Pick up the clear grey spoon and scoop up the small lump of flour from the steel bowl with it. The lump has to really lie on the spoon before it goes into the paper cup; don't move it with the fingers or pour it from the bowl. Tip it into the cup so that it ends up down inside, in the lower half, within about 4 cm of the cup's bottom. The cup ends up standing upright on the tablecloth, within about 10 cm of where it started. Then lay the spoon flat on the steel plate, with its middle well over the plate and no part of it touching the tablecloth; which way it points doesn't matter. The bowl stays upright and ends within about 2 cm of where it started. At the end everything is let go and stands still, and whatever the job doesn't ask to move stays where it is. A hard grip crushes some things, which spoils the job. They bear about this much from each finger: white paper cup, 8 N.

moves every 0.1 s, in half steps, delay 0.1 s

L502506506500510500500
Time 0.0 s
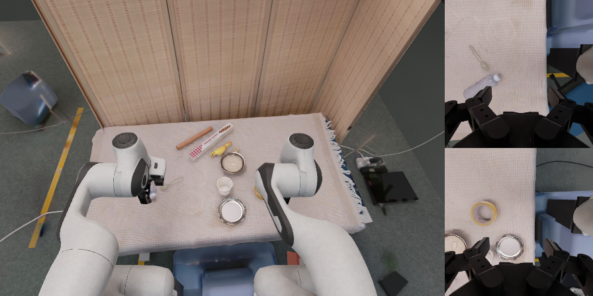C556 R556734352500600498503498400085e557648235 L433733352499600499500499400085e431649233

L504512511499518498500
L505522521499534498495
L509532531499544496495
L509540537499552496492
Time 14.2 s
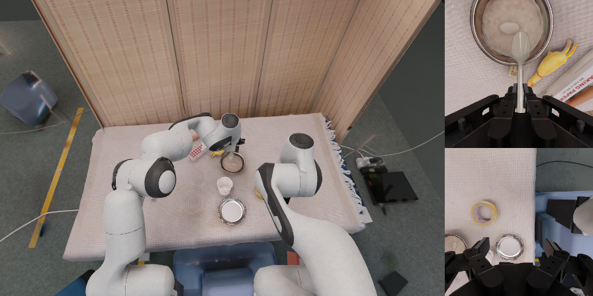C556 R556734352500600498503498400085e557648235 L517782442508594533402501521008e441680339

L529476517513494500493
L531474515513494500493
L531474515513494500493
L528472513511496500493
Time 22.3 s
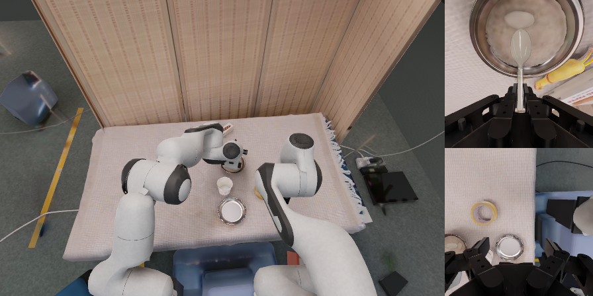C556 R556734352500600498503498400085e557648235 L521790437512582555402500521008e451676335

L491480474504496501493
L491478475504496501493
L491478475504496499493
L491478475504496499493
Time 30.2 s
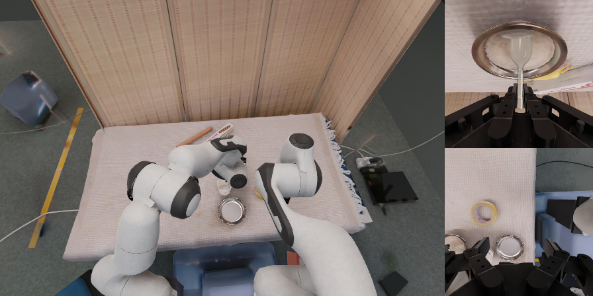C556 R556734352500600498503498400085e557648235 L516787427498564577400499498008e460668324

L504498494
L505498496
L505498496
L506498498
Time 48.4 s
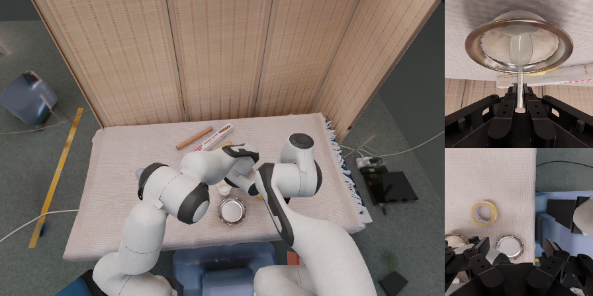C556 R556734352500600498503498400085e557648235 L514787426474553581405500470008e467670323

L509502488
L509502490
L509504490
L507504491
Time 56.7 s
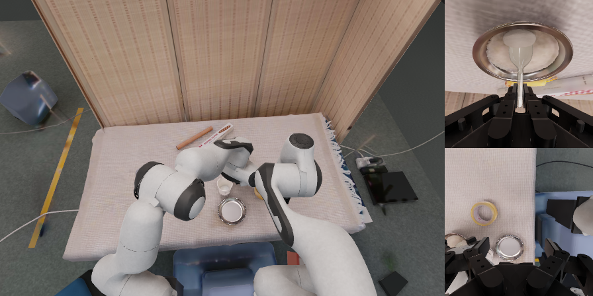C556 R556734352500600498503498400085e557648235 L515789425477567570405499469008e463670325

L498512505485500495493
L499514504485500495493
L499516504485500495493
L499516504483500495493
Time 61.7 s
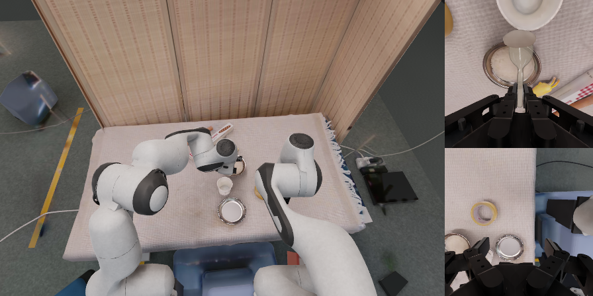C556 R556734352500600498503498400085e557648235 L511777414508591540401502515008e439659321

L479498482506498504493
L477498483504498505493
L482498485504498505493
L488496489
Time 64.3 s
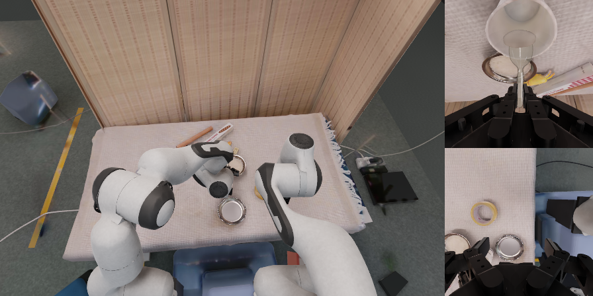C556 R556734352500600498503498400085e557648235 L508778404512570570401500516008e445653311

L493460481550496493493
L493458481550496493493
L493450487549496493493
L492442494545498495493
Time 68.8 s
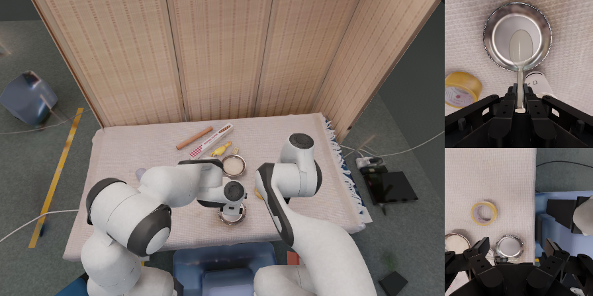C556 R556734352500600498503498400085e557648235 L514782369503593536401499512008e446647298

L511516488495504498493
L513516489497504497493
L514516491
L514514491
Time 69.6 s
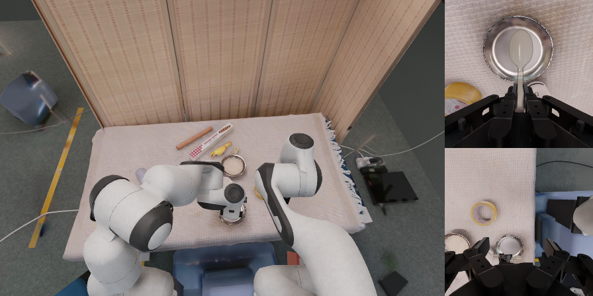C556 R556734352500600498503498400085e557648235 L514787366503594533401499513008e447648301

L510498505
L510498505
L510498505
L508498506
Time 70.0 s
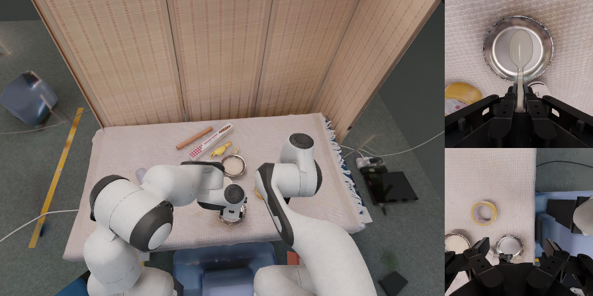C556 R556734352500600498503498400085e557648235 L514787366503594534401499513008e447648301

L506498506
L506500504
L503500503
hold
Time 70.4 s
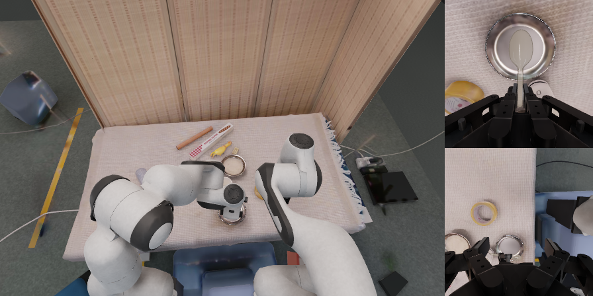C556 R556734352500600498503498400085e557648235 L515786366505594534401500514008e447648301

hold
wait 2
L499526498
L501546496
L502554495
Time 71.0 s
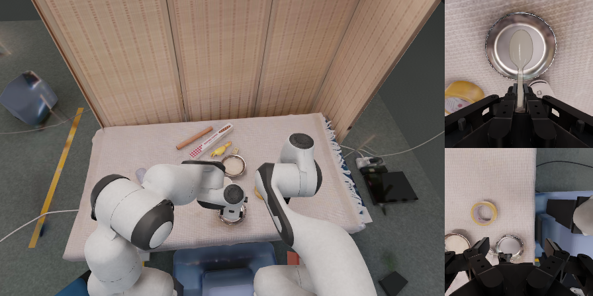C556 R556734352500600498503498400085e557648235 L515787366505594535401500514008e447649302

L505556496
L506550500
L507540502
L506532504
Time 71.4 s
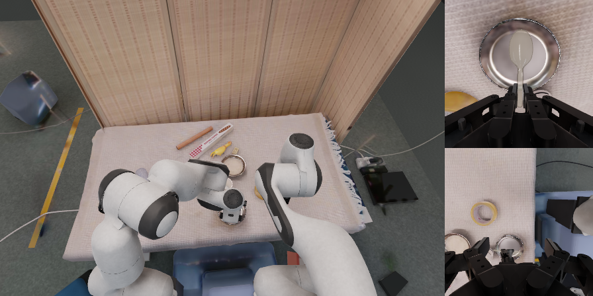C556 R556734352500600498503498400085e557648235 L514795365505594534401500514008e449652308

L506526504
L506520504
L506514504
L505512502
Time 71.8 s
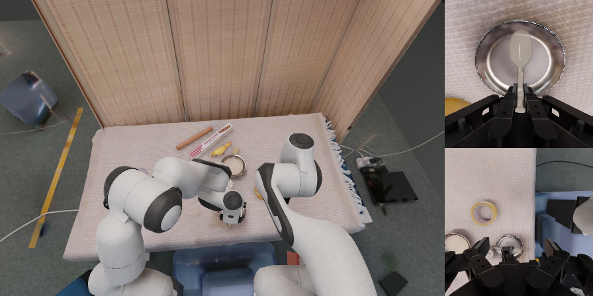C556 R556734352500600498503498400085e557648235 L515800365505594534401500514008e450655312

L505512502
L503512503
L503508503
L504504505
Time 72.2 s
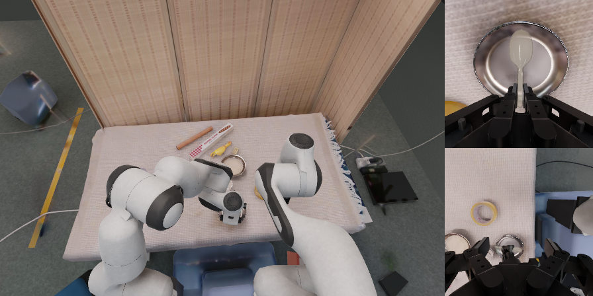C556 R556734352500600498503498400085e557648235 L515802365505594534401500514008e451656314

L504500505
L504498505
L501498504502500499516
L501498504502500499516
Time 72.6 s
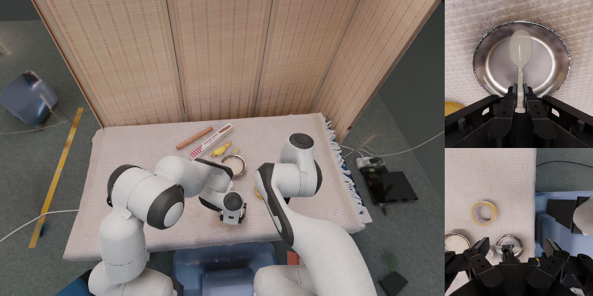C556 R556734352500600498503498400085e557648235 L515802365505594534401500514008e451656314

L501498502502500499516
L503498501500500500508
hold
hold
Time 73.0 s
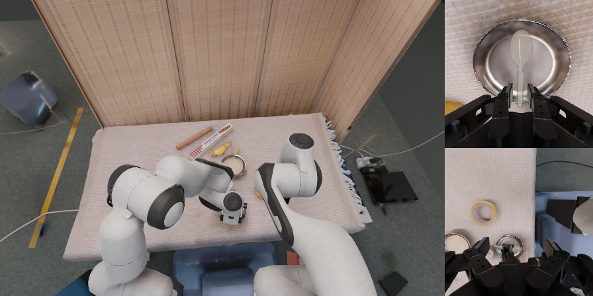C556 R556734352500600498503498400085e557648235 L515802366505594534401500514024e451656314

hold
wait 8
L499470498
L499440498
L498392501498502501518
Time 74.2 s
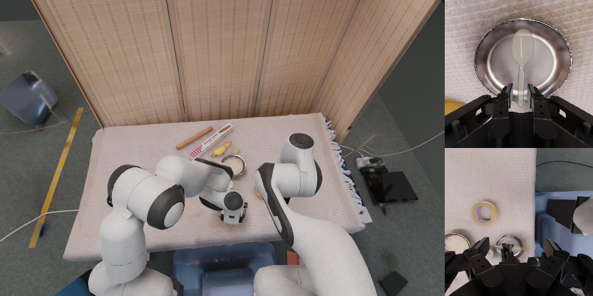C556 R556734352500600498503498400085e557648235 L516802366505594533401501514024e451656313

L490352501499502503518
L475338513498502505535
L461374510500502506527
L450384516500502511519
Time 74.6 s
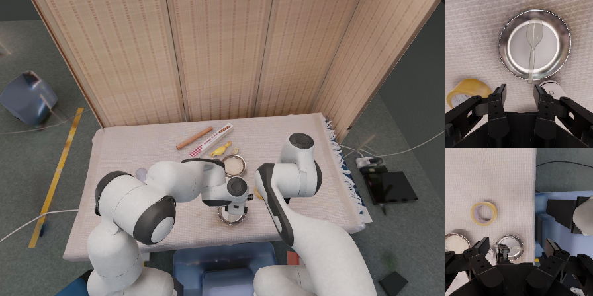C556 R556734352500600498503498400085e557648235 L521784369508596528401505513046e447649303

L446402538492502513524
L448404567486502514516
L451412590485502512522
L460420597484502508516
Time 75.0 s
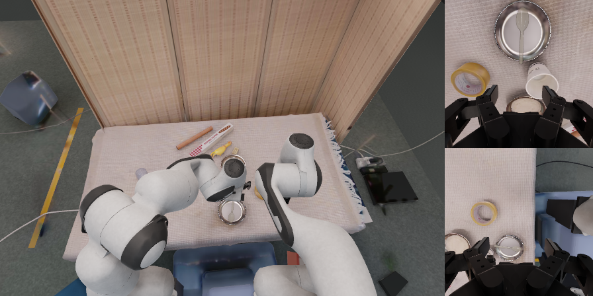C556 R556734352500600498503498400085e557648235 L515769376506597525401502513071e445644292

L473446573486502507510
L484468546487502505500
L494492519491502503500
L499502503492502503500
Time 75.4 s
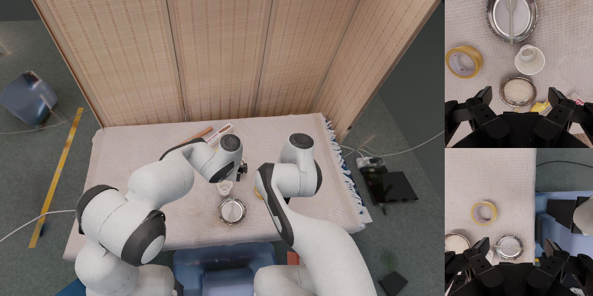C556 R556734352500600498503498400085e557648235 L511759388504598520401501513085e444645293

L497506497493502505500
L494504496495502504500
L494500496496500506500
L494500496498500505500
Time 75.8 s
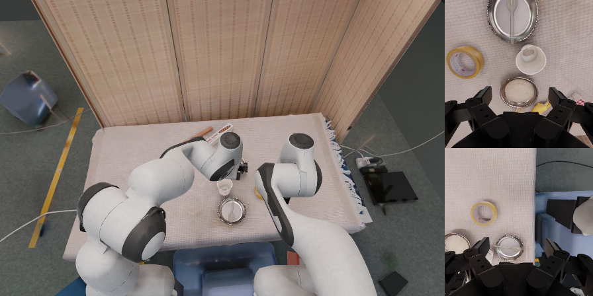C556 R556734352500600498503498400085e557648235 L512760388504598519401502514085e444645294

L495498498
hold
hold
hold
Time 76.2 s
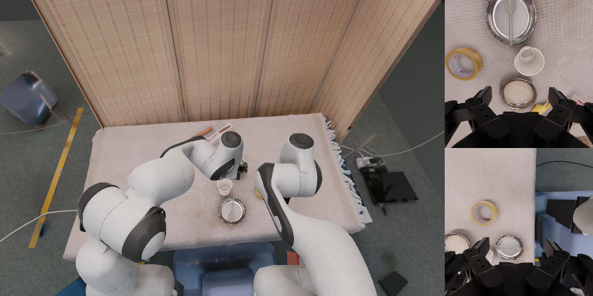C556 R556734352500600498503498400085e557648235 L511759388503598517401500514085e444645295

hold
hold
hold
hold
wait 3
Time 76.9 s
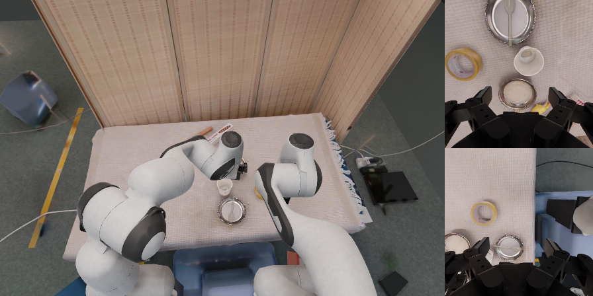C556 R556734352500600498503498400085e557648235 L511759388502598517401500514085e444645294

hold
hold
hold
hold
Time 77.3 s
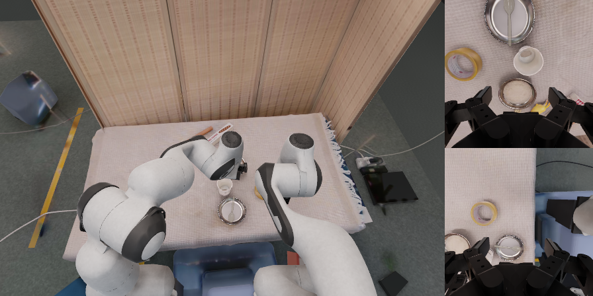C556 R556734352500600498503498400085e557648235 L511759388502598518401500515085e444645294

hold
hold
hold
hold
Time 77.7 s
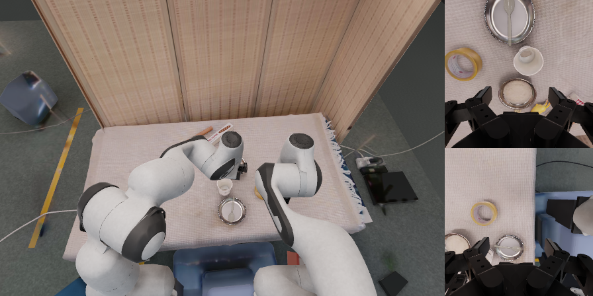C556 R556734352500600498503498400085e557648235 L511759388502598518401500515085e444645294

done
